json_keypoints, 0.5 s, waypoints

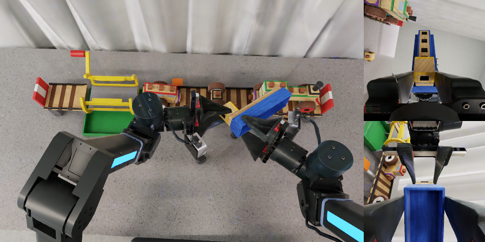R 342 -136 259, 65 75 -16, 24 0 97, 52. L 373 -97 251, 7 -100 -2, 24 0 97, 31. Camera 150 3 845, 33 1 -94, -1 -100 -1
{"right": {"points": [264.3, -225.7, 277.8, 333.3, -136.2, 223.9, 350.2, -136.0, 293.7]}, "left": {"points": [364.4, 22.4, 253.9, 378.8, -97.5, 276.1, 366.8, -97.2, 226.6]}}

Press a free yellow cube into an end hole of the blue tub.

{"right": {"points": [264.7, -226.2, 276.6, 337.1, -135.5, 242.5, 344.5, -135.4, 272.9]}, "left": {"points": [363.0, 22.3, 253.6, 372.7, -97.5, 260.4, 367.9, -97.4, 241.0]}}
